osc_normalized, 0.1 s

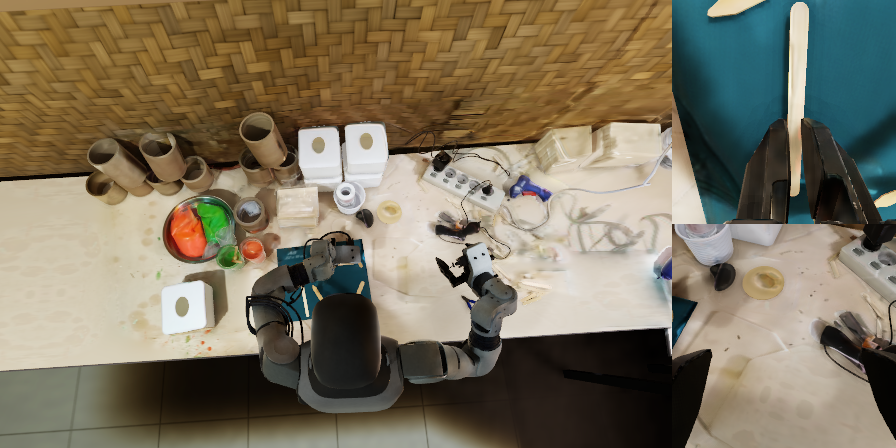R 241 -275 200, 74 33 -59, 38 -92 -4, 82. L 263 30 18, 0 -17 -99, -100 -3 1, 8. Camera 45 23 1089, 30 0 -95, -3 -100 -1

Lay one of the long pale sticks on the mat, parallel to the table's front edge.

[0.000, 0.000, 0.000, 0.000, 0.000, 0.000, -1.00, 0.000, 0.000, 0.000, 0.000, 0.000, 0.000, 0.45]
